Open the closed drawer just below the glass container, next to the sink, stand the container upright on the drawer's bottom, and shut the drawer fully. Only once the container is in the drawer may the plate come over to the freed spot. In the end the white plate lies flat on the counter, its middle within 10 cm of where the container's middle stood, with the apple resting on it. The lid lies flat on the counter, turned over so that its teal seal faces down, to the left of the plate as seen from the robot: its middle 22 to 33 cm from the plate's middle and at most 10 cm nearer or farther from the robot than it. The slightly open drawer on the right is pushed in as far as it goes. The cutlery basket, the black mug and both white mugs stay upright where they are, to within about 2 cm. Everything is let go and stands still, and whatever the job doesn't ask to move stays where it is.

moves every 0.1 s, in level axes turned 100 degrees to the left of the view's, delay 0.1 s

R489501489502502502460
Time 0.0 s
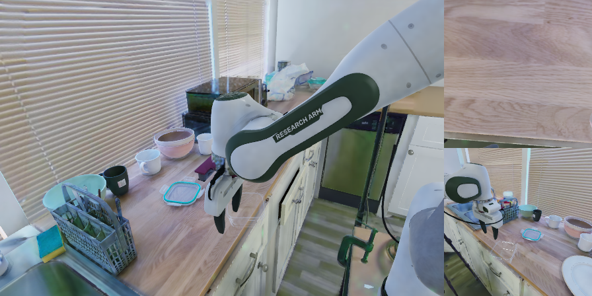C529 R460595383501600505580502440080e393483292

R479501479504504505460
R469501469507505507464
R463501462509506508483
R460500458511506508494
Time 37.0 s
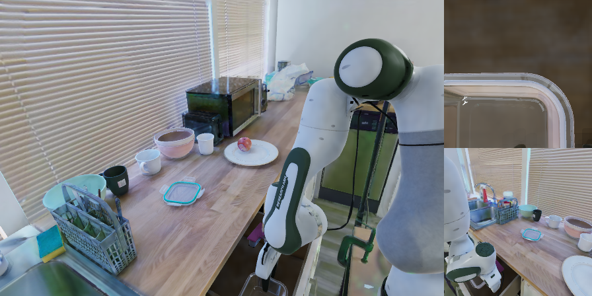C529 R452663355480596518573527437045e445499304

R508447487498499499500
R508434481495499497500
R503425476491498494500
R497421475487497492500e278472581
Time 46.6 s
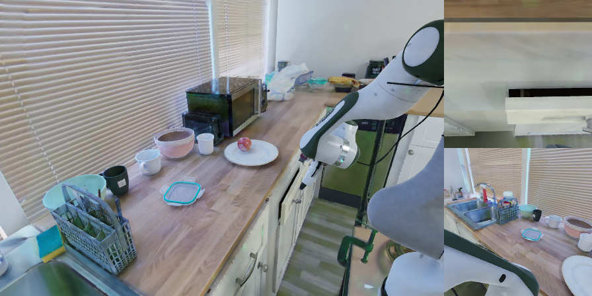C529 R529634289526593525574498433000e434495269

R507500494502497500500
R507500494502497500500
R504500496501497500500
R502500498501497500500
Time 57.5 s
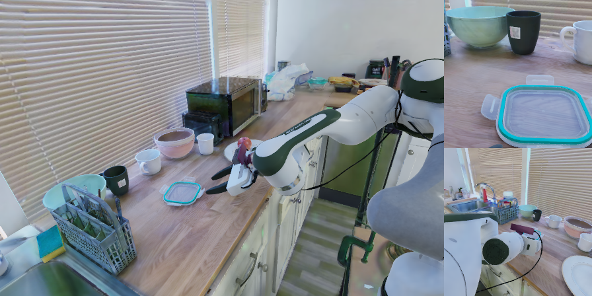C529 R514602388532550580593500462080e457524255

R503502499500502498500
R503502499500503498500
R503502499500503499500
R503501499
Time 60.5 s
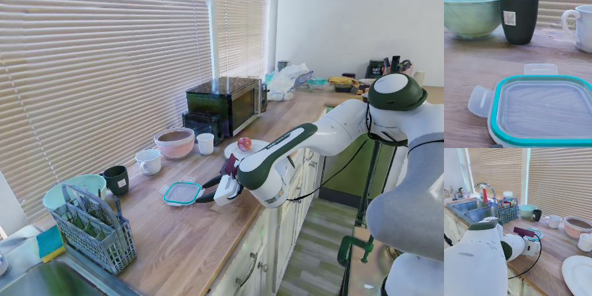C529 R518613398535549580591500459080e468533266

R504504506
R503504504
R502503501
R502503500
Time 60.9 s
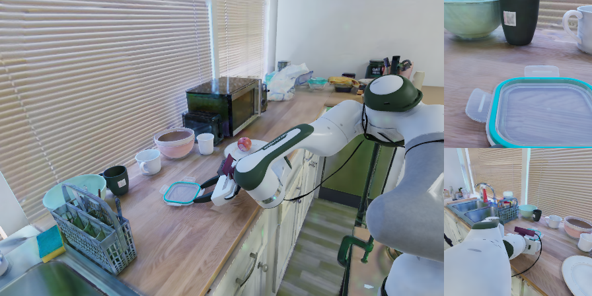C529 R519613400535549580591500459080e469533267

R501503500
R501502500
R501502500
R501502500
R501502500
R500503500
R500503500
R500502500
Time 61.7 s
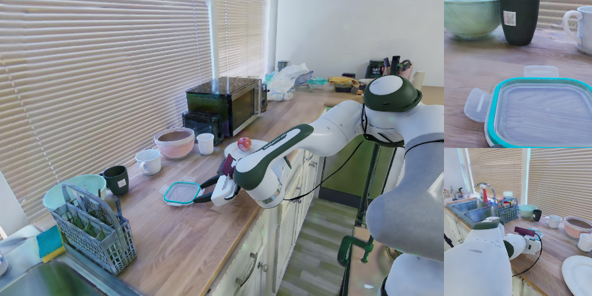C529 R519614400535549580592499460080e469534267

hold
hold
hold
hold
hold
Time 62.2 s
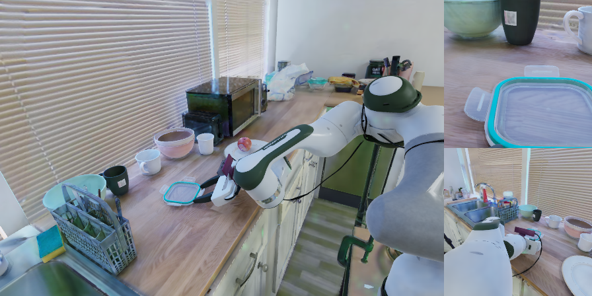C529 R519614400535549580592499460080e469534267

hold
R500501499500500500495
R500501499500500500495
R500501499500501500490
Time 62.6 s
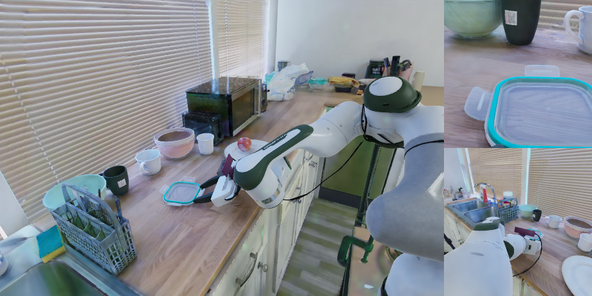C529 R519614400535549580592499460076e469535267

R500500499500501500490
R500500499500501500490
R499500499500500501490
R499500499500500501490
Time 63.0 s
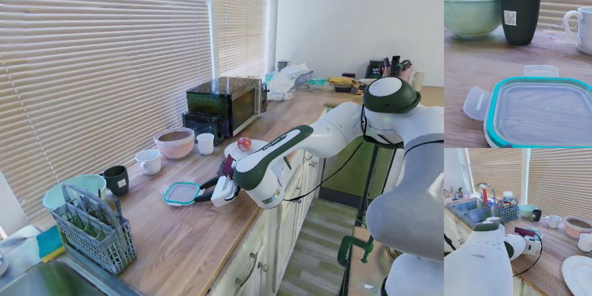C529 R519614400536549580592499460061e469535267

R499500499500500501490
R499500499500500500490
R499500499500500500490
R499500499500500500490
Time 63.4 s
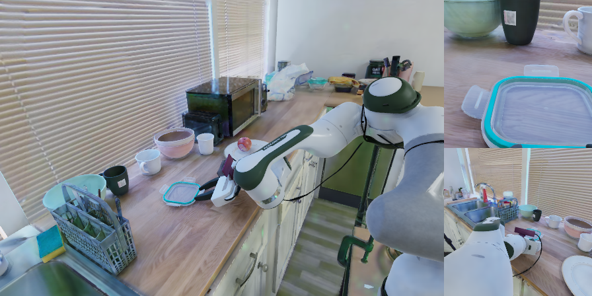C529 R519614400536549580592499460050e469535267

R499500499500500500495
R499500499500500500495
R499500499500500501495
R499500499500500501505
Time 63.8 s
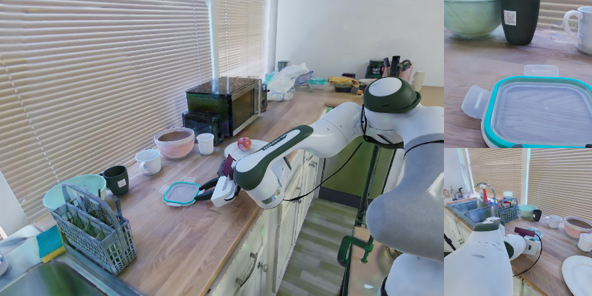C529 R519614400536549580592499460050e468535266

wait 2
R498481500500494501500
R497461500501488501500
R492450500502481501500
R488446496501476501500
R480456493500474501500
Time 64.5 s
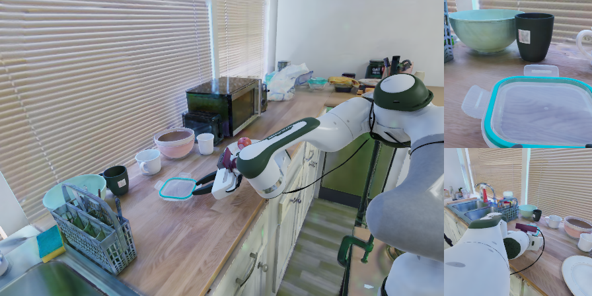C529 R518602402523545586596502473046e465532260

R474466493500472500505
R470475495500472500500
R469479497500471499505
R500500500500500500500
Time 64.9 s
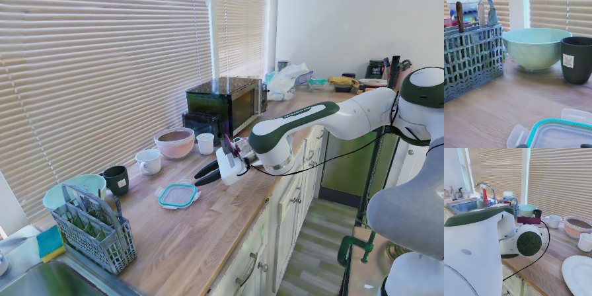C529 R510593400498544590600504500040e459530252

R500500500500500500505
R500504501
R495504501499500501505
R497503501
